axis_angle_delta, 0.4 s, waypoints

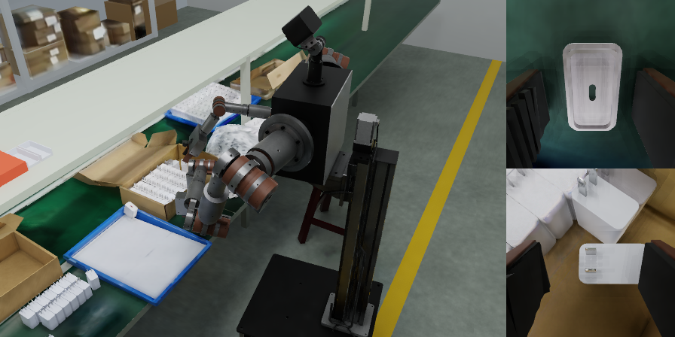R 710 -262 104, 51 26 -82, 46 -89 1, 46. L 502 58 17, 1 0 -100, -96 -28 -1, 41. Base. Camera -244 1326 1286, 30 -77 -56, -93 -36 0

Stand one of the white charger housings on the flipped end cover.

right position: 1.0 0.4 -1.5; rotation: 0.85 -0.51 -0.13 0.1; gripper: 2.8
left position: -0.4 -0.1 1.3; rotation: 0.14 0.66 -0.74 0.7; gripper: 4.2
base: 0.0 0.0 0.0
